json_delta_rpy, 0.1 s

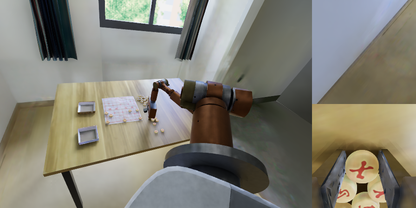R 445 -798 14, 0 0 -100, 55 -83 1, 22. L 611 472 -73, 65 2 -76, 2 -100 -1, 84. Base. Head -62 45. Camera 140 -46 778, 27 -74 -61, -87 -47 17

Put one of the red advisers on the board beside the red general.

{"right": {"position": {"x": 0.9, "y": -0.1, "z": 9.1}, "grip": 0.15}, "left": {"grip": 0.99}}
